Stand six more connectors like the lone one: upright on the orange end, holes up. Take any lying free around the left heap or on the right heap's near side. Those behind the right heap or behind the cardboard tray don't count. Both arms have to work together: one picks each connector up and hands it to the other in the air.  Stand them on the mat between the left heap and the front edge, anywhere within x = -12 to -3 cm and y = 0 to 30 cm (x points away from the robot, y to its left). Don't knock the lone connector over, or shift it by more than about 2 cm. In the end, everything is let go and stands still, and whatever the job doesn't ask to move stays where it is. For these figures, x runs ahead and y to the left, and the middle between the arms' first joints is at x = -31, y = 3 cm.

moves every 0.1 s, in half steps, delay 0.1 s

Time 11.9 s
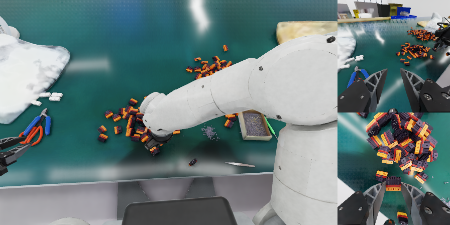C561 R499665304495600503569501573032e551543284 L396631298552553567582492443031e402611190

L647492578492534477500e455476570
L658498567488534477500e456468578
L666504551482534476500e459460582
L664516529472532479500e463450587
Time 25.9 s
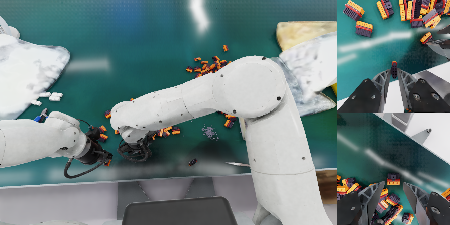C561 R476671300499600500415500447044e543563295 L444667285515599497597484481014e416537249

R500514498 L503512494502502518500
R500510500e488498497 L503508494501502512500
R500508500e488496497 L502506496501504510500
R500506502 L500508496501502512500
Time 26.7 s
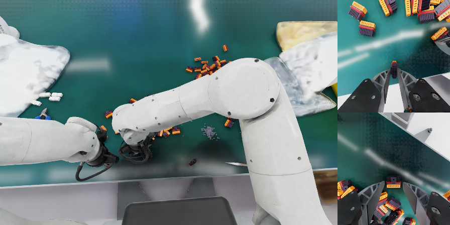C561 R476674300500600500415500447044e541564295 L444670284500600500598500479014e423536256

R500508500 L500508498
R500508498 L500506500
R500508500 L500506500
R500508500 L500506502
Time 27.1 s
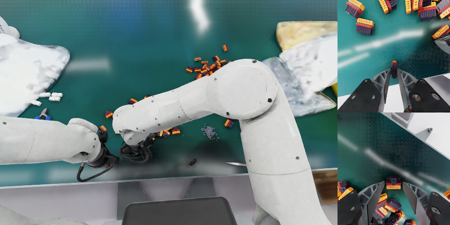C561 R476675300500600500415500447044e541565295 L444671284500600499598500480014e423536257

R500508500 L500506500
R500508500 L502506500
R500508500 L502506500
R500506500 L502504502
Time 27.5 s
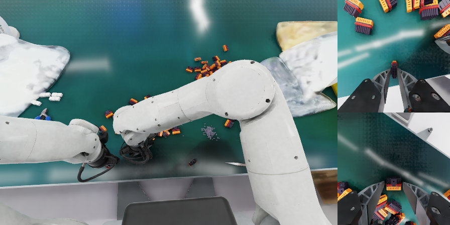C561 R476676300500600500415500447044e541565295 L444672284500600499598500479014e423537258

R500504500
hold
L500500500502500500490
hold
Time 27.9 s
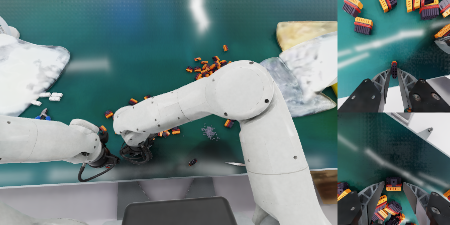C561 R476677300500600500415500447044e541566295 L444672285500600500598500480014e423537259

L502500496500500500504
hold
hold
L500500500500500500490
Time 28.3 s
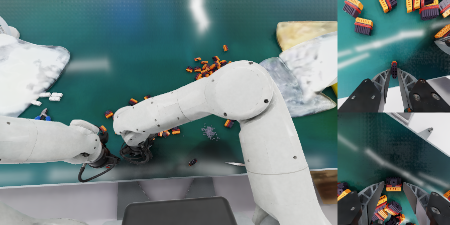C561 R476677300500600500415500447044e541566295 L444672284500600500598500479014e423537259

hold
L500500500500500500504
R500500500500500500481 L500500500500500500518
R500500500500500500481 L500500500500500500517
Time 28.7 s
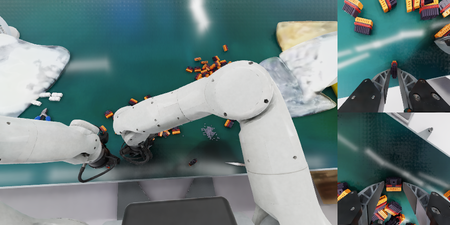C561 R476677300500600500415500447037e541566295 L444672284500600500598500479018e423537258

R500496500500500500489 L500496500500500500512
R500490500500500500494 L500490500
R498482498498500500494 L502482500
R498476498498500500494 L502478500
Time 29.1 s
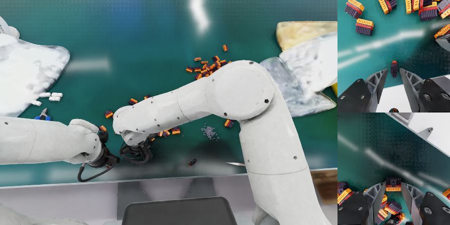C561 R476676299500600499415500447032e541565295 L444671284500600500598500479030e422536256

R498480500496508502504 L506480501501492488500
R498486498492518503500 L510482499500486478500
R496490498487526505500 L510486501501480472500
R496490500483532506500 L509486507503478470500
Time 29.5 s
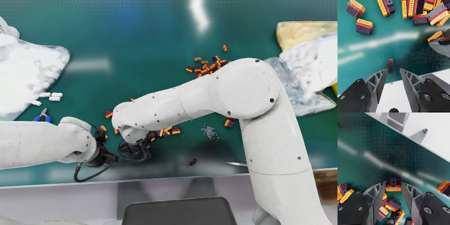C561 R475673299498600494410495456032e542564295 L447667284513599501598487487030e418536250

R496492500483534506500e514498503 L512488505503476470500
R496492500483532506500e512496501 L514488505503478470500
R498494502492518503500 L508492503502486482500
R494492499491520505500 L506492503500486482500
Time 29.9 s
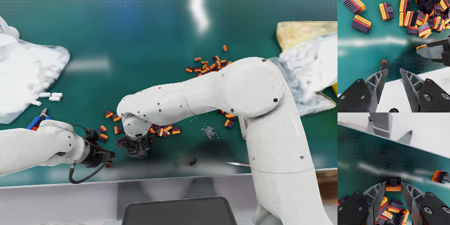C561 R474672298492598484404488475032e545565296 L449665285531595505595469500030e411539242

R491488493485528507500 L514490503501482472500
R489484491483534506500 L514488503501478468500
R487484491483534506500 L514488503501478470500
R487484489481532506500 L514488503501478470500
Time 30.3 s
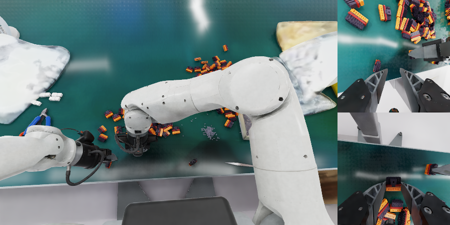C561 R472669296484596477401483499032e548565297 L453662285549586511586450512030e406542236

R489486489481532506500e516494500 L514488503503476468500
R489486489485528507500e510490497 L512488505503480474500
R491486493489522505500 L512490503500484480500
R495490493494510503500 L506494503501492490500
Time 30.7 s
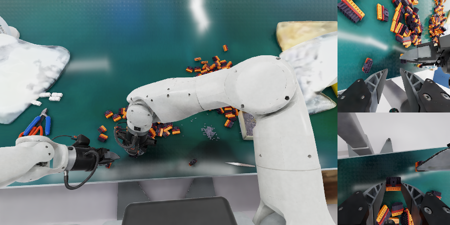C561 R469667294475592470404480520032e550565297 L457660286563575520572434522030e402546232

R498494498
hold
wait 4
R496502496496510502500
R493504493492518503500
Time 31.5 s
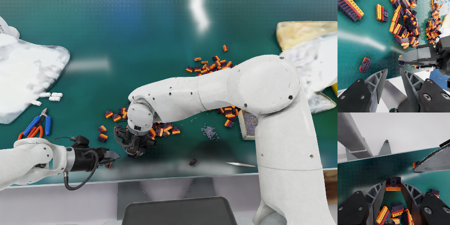C561 R469666293472591470405479524032e552566297 L457660286563575521571433523030e402546231

R493506491485526505500
R493506491481532506500
R495508491481536506500e518506504
R495508491481536506500e516502502
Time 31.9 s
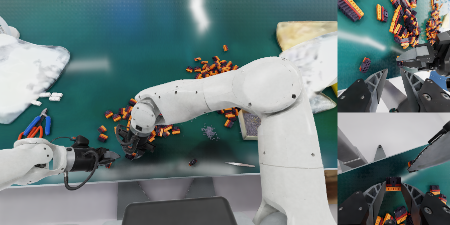C561 R466667291461586466414479547032e556568298 L457660286563575521571433523030e402546231

R497506494481534504500
R495506493481534506500
R495508491481534506500
R495506489481534506500e516504502
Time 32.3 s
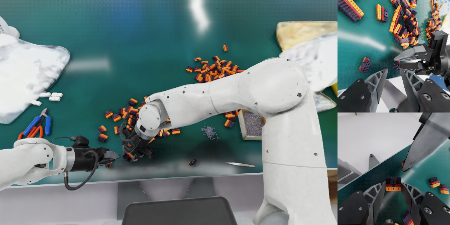C561 R465668290449580467429483568032e560570299 L457660286563575521571433523030e402546231

R493502491481534506500e510498499
R495502493481534504500
R492500495481534504500
R493500493481534506500
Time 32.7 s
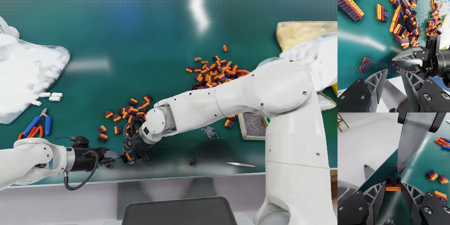C561 R463668289438573470449491585032e563571299 L457660286563575521571433523030e402546231

R491496493481534506500e510498499
R493494493481532506500e504490496
R493490493490518503500
R491488491496508500500
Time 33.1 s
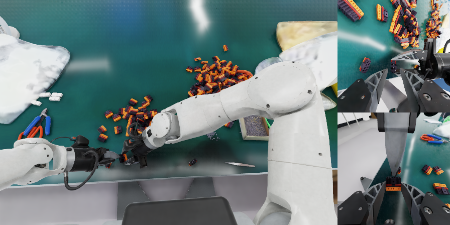C561 R460667287429567476468500595032e565571299 L457660286563575521571433523030e402546231

R484482496
R479476494e475470493
R486484495e477474494
R496496498
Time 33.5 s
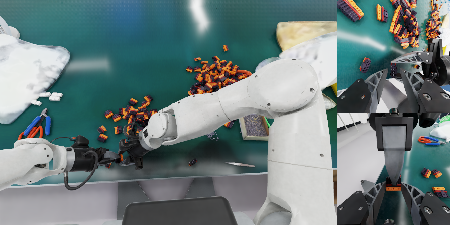C561 R457662286429567477469500595032e563569298 L457660286563575521571433523030e402546231

hold
hold
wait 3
L502500500500500500478
L502500500500500500478
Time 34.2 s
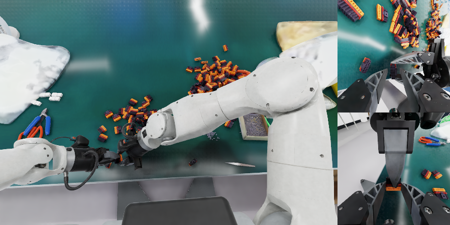C561 R457663286429567477469500595032e562568298 L457660286563575521571433522021e402546231

L502500500498500498488
L502498500498500498495
L502498502500498500495
L502500502500498500495
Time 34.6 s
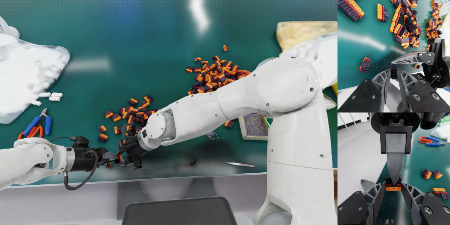C561 R457663286429567477469500595032e562568298 L457660286563575520571434523014e402546231

L502500500500500500504
hold
hold
R500500500500500500514
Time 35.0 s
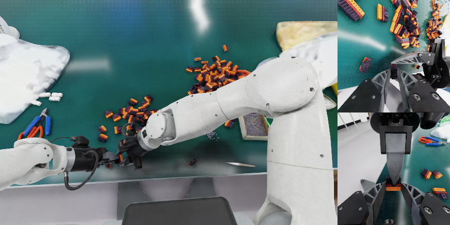C561 R457663286429567477469500595032e562568298 L457660286563575521571434523014e402546231

R500500500500500500513
R514490505500500500509
R525480509
R539476516508496505500e532466485
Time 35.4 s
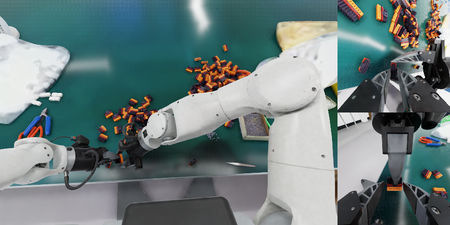C561 R459661286430567476469501595044e564566297 L457659286563574521571433523014e402546231

R546478521515494508500e536464482
R552482522525488509500
R550482523531486511500
R550486521533486513500
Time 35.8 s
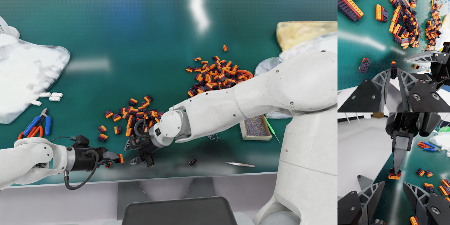C561 R469658290427566481461483590044e571560294 L457659286563575521571433523014e402546231

R550486521533486513500
R550486519533484513500
R550484521533484513500
R550488521533486513500
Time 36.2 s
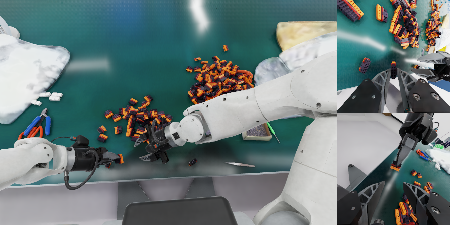C561 R479656293423562487453458577044e580557290 L457660286563575521571433523014e402546231

R550488521533486513500
R548494517531486513500
R545498517531486513500
R537504512531486513500
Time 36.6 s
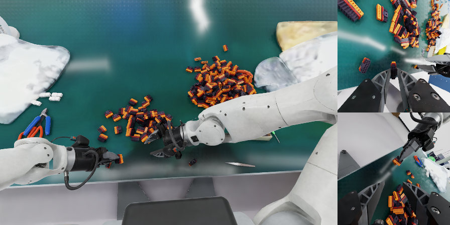C561 R488655296419558492449437559044e588557287 L457660286563575521571433523014e402546231

R529506509531484515500
R526508505531484513500
R523510506529488513500
R515506506517494508500
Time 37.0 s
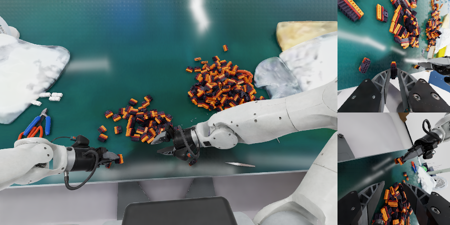C561 R493656297414551494451420535044e594561285 L457660286563575521571433523014e402546231

R514508505515494508500
R511504507521490508500
R515508506519492508500
R512506505523490510500
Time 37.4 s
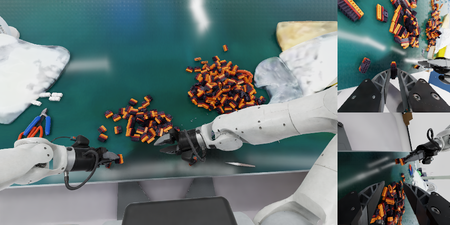C561 R495657298412547494453414521044e597564285 L457660286563575521571433523014e402546231

R512506505529486511500
R512508505527488511500
R514508505521490508500
R510506503510496503500e500504502
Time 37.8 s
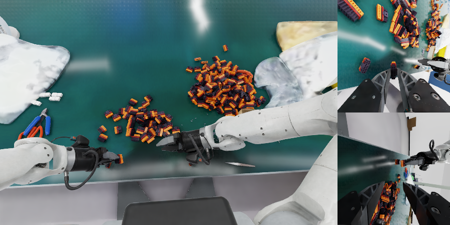C561 R497658298409541494459409500044e598567285 L457660286563575521571433523014e402546231

R504502504
hold
hold
hold
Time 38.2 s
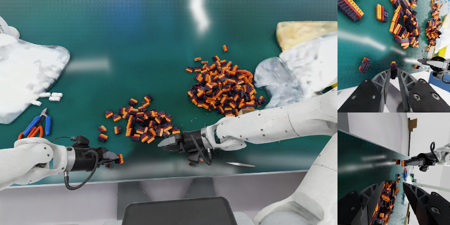C561 R497658298409541494459409499044e598568285 L457660286563575521571433523014e402546232

L502510500499504506500
L502518500499508514500
L506512503501508510500
L506508503500510516500
L502510500497516528500
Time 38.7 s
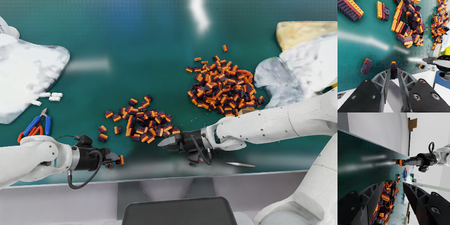C561 R497658298409541494459409499044e598568285 L457663286556581517579441520014e403546235

L506508501497520530500
L506510501497520530500
L504510500497520530500
L504510500499520532500
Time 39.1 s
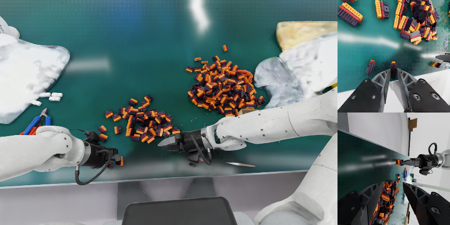C561 R497658298409541494459409499044e598568285 L457665286538592508592461510014e408542242

L504510500499520532500
L506510499497520530500
L504510500497520530500
L504510500497518528500
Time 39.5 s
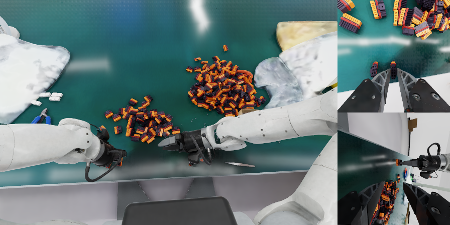C561 R497658298409541494459409499044e598568285 L456668286517599503599483498014e417538252

L504508500498514518500
L504506500499510514500
L500506502498510518500
L502506504498510516500e521506528
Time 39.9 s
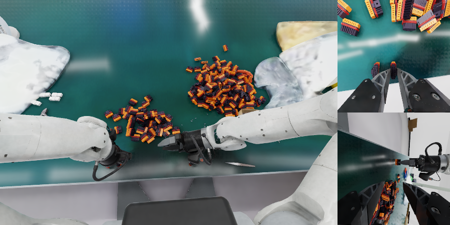C561 R497658298409541494459409499044e598568285 L456669285503600500599497490014e423537259

L504506504499506508500e500512516
L506506503
L504506504
L501506506
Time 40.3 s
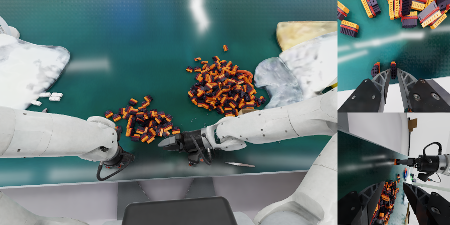C561 R497658298409541494459409499044e598568285 L456670285500600499599500488014e425538263

L501504506
L502504504
L501504506e484512500
L501506506e480516500
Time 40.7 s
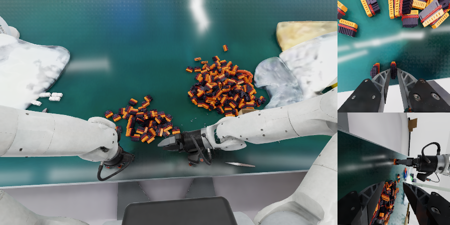C561 R497658298409541494459409499044e598568285 L456672285499600499599501488014e425540264

L504506504
L504504504
L503502506
L501500506
